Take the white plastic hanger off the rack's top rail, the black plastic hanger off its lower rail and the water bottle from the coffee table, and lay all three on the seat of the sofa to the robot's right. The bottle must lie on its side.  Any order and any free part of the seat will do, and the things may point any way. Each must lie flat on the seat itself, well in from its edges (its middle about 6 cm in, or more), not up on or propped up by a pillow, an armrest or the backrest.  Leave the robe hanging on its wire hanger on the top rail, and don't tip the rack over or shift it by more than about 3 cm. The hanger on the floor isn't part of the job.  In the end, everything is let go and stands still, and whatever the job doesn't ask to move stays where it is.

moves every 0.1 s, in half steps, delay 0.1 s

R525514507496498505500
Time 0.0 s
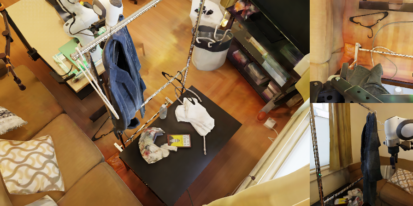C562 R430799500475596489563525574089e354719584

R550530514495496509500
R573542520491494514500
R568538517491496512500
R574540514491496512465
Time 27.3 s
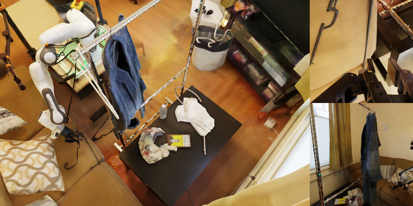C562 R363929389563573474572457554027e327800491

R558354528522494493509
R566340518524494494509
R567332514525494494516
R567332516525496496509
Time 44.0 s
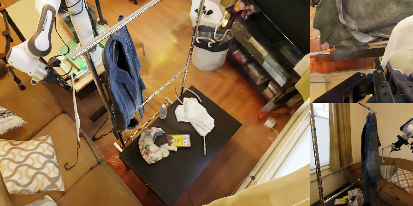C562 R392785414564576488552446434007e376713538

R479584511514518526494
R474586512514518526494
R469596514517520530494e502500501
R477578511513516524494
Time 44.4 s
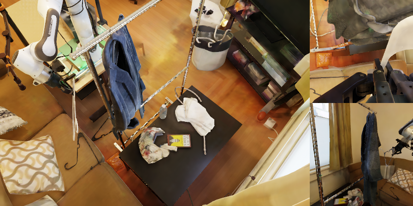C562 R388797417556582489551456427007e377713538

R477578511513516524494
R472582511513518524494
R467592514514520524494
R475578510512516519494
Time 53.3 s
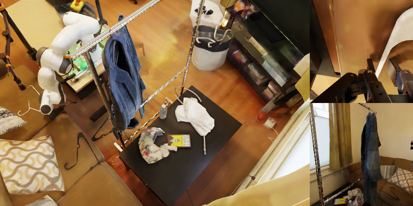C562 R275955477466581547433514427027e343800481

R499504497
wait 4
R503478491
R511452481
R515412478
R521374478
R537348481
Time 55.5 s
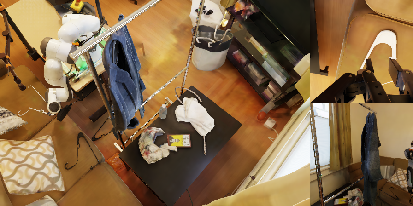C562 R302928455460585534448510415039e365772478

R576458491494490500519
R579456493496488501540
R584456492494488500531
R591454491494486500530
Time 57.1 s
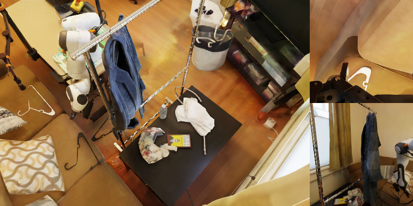C562 R347917443456589510479501402089e395758484

R576460543495484496500
R578460554497484497500
R578460560498482495500
R584458567496480494500
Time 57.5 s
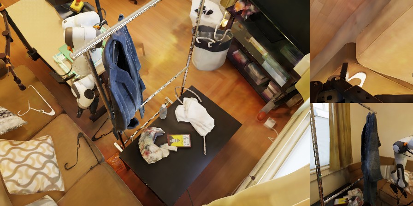C562 R358915446456590504490499401089e404754489

R569462561498486495500
R568462570498484495500
R568464576498484495500e558458562
R574464584498480493500
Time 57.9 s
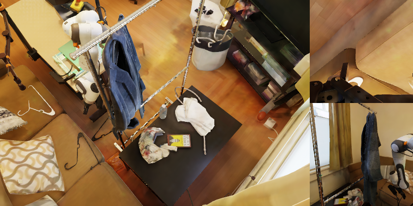C562 R369913452458591497500497400089e412752494

R561466578499484496500
R565468583499484496500
R567468586500484494500
R571468592500482494500
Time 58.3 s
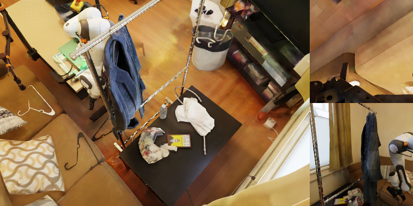C562 R378911459459591492512496401089e422751502

R557470583500486494500e544468571
R558472585502484494500
R562474587502482494500
R568474593502482494500
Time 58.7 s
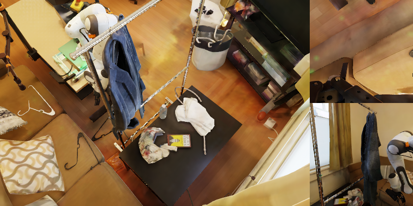C562 R387909467462592487523496403089e431750512

R555476582501486496500
R560478580501486498500
R565482577503484499500
R573484580503482499500
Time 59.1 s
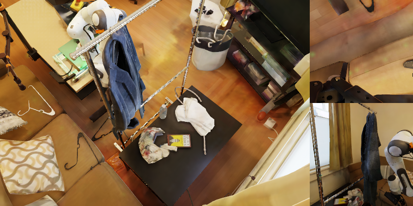C562 R397908475464591483535496406089e438750523

R559484571503486499500
R563486568502486501500
R567490567501484503500
R576492566501482504500e508476584
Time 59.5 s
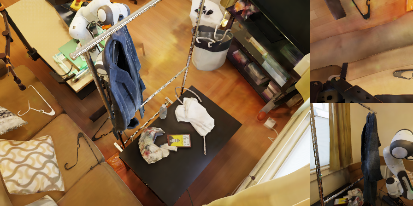C562 R408909481466591478546495411089e443750534

R559492560501488504500
R563494555502486507500
R567494550501482509500
R576496543500480511500e499484561
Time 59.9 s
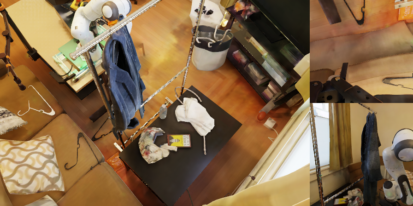C562 R419910486467590473554494416089e446750544

R562494533501484509500
R567496533500484511500
R569498532500482513500
R577498528497480514500
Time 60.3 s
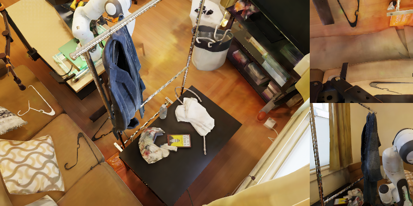C562 R431910489467589468562495422089e447751552

R561498525498484512500
R565500521495484513500
R566502518493484512500
R574504514493482514500
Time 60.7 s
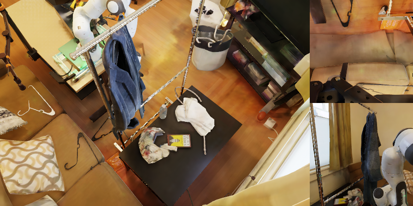C562 R444910491467587462570495429089e447752557

R559504513493486512500
R561504507493486514500e511524540
R565504502491484514500e512528538
R575504500488482515500
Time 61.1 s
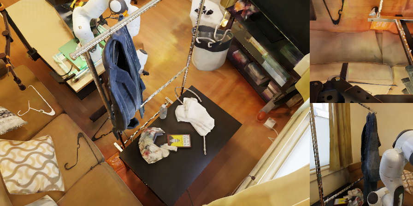C562 R456911491468584456576495435089e449755563

R559504500491486514500
R562502495489486513500
R565500490489484513500
R576498485488482515500
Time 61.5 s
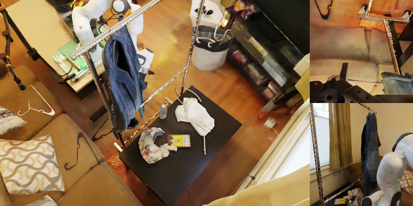C562 R467911491469580449581495442089e450759567

R562498488489486513500
R565498485486484514500
R569496480486482514500
R578494478484480513500
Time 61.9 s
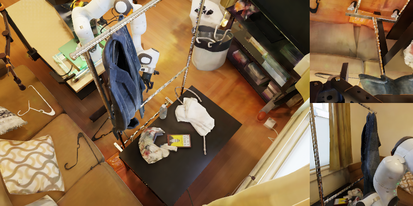C562 R479911489470577443586495449089e452764569

R563494478487484512500
R567492473484484513500
R572490471484482513500
R582488468483480513500
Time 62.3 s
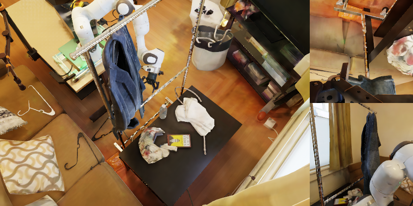C562 R491911487473573437590496456089e454769570

R568488472485484512500
R570488472483482511500
R576488472483482513500
R582486473481480512500
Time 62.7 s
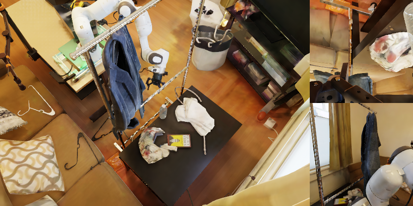C562 R502911484476569431593496464089e455775570

R570488477483484511500
R563488478483486511500
R554488479486488510500
R550488480486488510500
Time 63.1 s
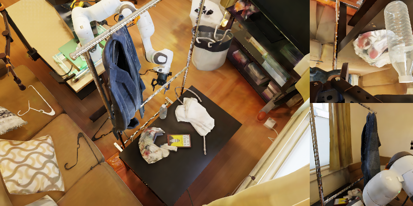C562 R513910482480564426596498472089e456781570

R544488480488490509500
R535488481489492507500
R528488482489494507500
R521488482492496505500
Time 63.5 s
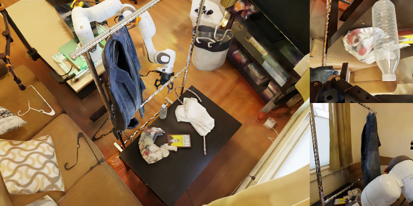C562 R519910481483561423597498477089e457785570

R519488483492496505500
R519488483492496505500
R517486483492496505500
R513486483493498506500
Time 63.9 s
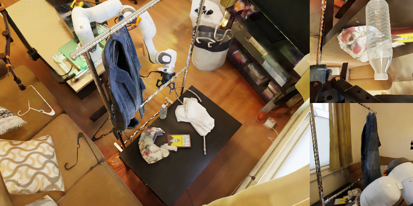C562 R522910481484560422598498479089e457788570

R507488486493498506500
R503488486494500504500
R498488487494500504500
R496488488496500505500
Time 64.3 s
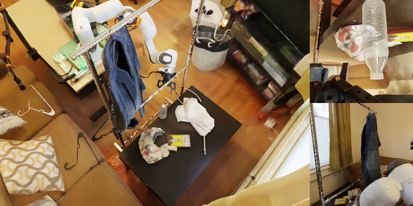C562 R524910481485559421598499480089e457789570

R496486488496500505500
R496486488496502505500
R496486488
R495486490
R495488490
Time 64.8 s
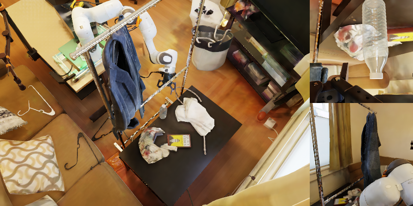C562 R524910480484559421598499480089e457789570

R495488490
R495488490
R495488492
R495488492
R496492494
R498494495
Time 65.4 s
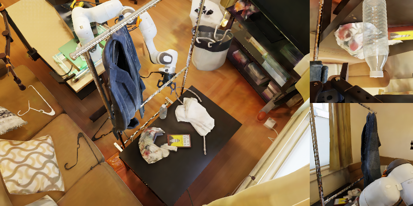C562 R524909480484558420598500480089e457789569

R497494497
R497494497
R497494497
R495494496
R495494496
R496496499
R496498501
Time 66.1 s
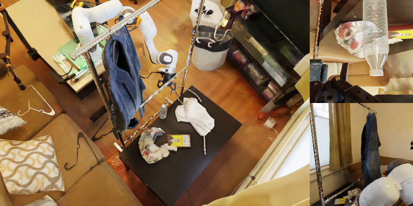C562 R524909479483558420598500480089e457789569

R497498501
R497498501
R497496501
R495518479
R492538457
R492548446
R494560434
R500568430
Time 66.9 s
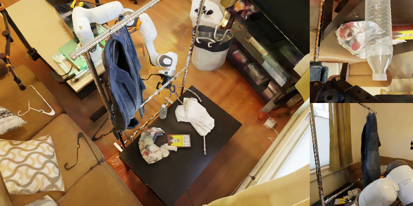C562 R521913473481557420598501478089e458794565

R507564441
R507564439
R506564436501494496500
R505562434501494496500
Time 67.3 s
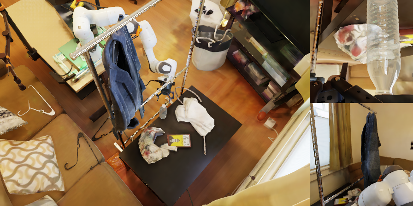C562 R520922463481557420597502478089e458802557

R504560431
R505548440e488550434
R510538448e488540440
R511528464
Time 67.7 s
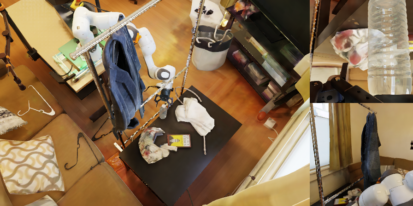C562 R518929454481557420598503479089e457809550

R511522474
R511514487
R511510498
R509508503499500496460
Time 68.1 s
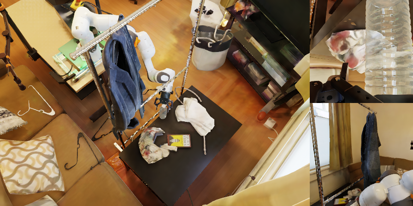C562 R518931450482557420598502480089e456812546

R508506503499500496460
R506504502499500496460
R504502501499500497460
R503502499501502498460
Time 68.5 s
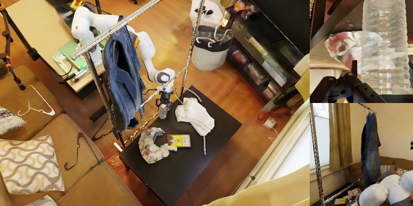C562 R519931451483557420598501480061e455812546

R502504501501502498460
R502504501501502498460
R502504501501500498460
hold
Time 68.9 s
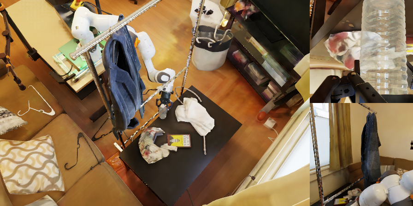C562 R519931451483557420598501480061e455812546

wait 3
R502484501
R500466500
R501450503
R501436504
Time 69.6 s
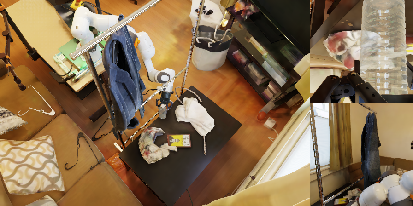C562 R520931451483557420598502481061e456811546

R498430512e516416514
R493430519e517414519
R487446523
R482462519
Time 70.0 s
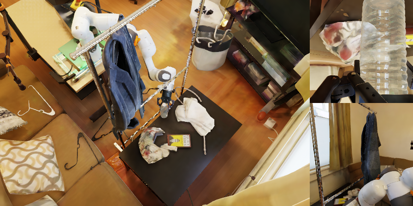C562 R522924451485557419598501482061e457806546

R479472516
R481478512
R481480510
R486480510
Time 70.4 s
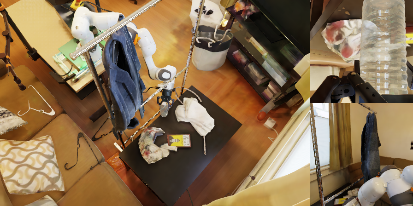C562 R521923452484558420598501481061e457804546

R486478510
R488478510
R488478510
R488478510
R488478509
R488478509
R486480508
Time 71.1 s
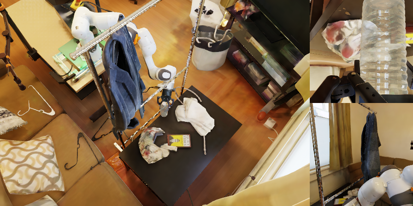C562 R522922452484558420598501481060e457803547

R481484506
R480488503
R480492503
R482496502
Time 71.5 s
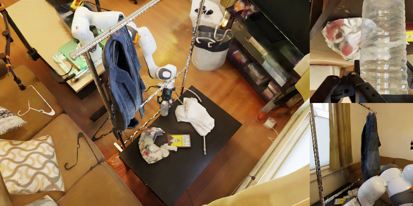C562 R522921453484558420598500481060e458802547

R483498500
R483498500
R485498501
R485496501
R485496501
R485496501
R485496501
R485498499
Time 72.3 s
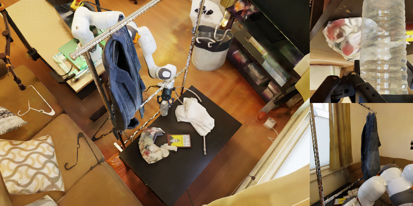C562 R521921453484558420598500480060e458801548

R487498500
R492496499
R494496500
R496498499
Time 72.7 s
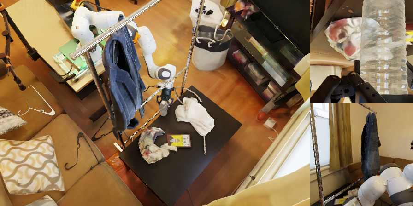C562 R520921453483558420598501480060e458800548

R496498499
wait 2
R474500518509500503490
R450500537520498509490
R432500552527498512490
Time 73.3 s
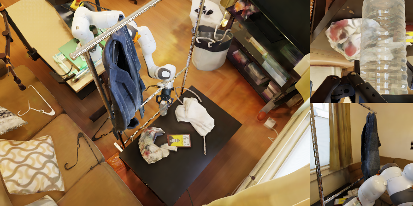C562 R518922454483560422598501480060e458797548

R420494562532496516490
R415490569534494517490
R411488570536494517490
R430486551527496514490
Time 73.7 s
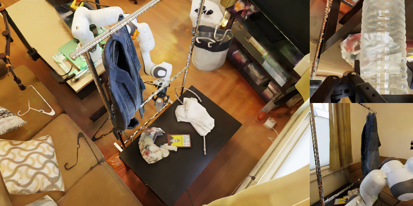C562 R508923464481569430598510483060e458788549

R429486549527496512490
R429486549528494510490
R419488551530494511490
R432488539526496510490
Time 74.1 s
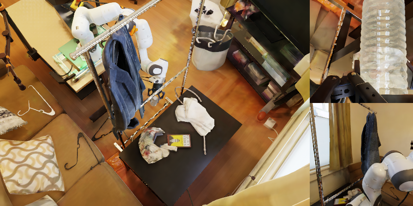C562 R499922472480576439598516487060e457778549

R431484539524496509490
R428484540527494508490
R420484545527492508490
R433484533523494506490
